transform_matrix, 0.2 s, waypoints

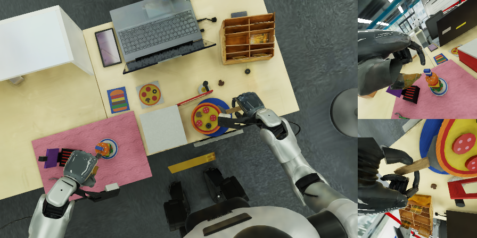R 375 -208 67, 1 27 -96, 100 1 1, 18, tips 28 112 124, 18 137 133, 2 107 74, -20 110 78, -39 109 74. L 358 348 198, 5 -1 -100, -84 54 -5, 28, tips 55 -112 115, 58 -147 129, 28 -105 68, 7 -114 72, -12 -119 68. Camera 348 44 1263, 6 -2 -100, -34 -94 0
right matrix: -0.008 1.000 0.007 0.375 0.963 0.006 0.268 -0.208 0.268 0.009 -0.963 0.067; gripper: 0.018; thumb: 0.028 0.112 0.124; index: 0.018 0.137 0.133; middle: 0.002 0.107 0.074; ring: -0.020 0.110 0.078; little: -0.039 0.109 0.074
left matrix: -0.535 -0.843 0.053 0.358 -0.845 0.535 -0.009 0.348 -0.021 -0.050 -0.999 0.198; gripper: 0.028; thumb: 0.055 -0.112 0.115; index: 0.058 -0.147 0.129; middle: 0.028 -0.105 0.068; ring: 0.007 -0.114 0.072; little: -0.012 -0.119 0.068

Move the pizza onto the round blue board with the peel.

right matrix: -0.014 1.000 0.002 0.374 0.972 0.013 0.233 -0.217 0.233 0.005 -0.972 0.065; gripper: 0.000; index: 0.018 0.138 0.134
left matrix: -0.534 -0.844 0.054 0.358 -0.845 0.535 -0.008 0.348 -0.022 -0.050 -0.999 0.198; gripper: 0.033; thumb: 0.055 -0.113 0.114
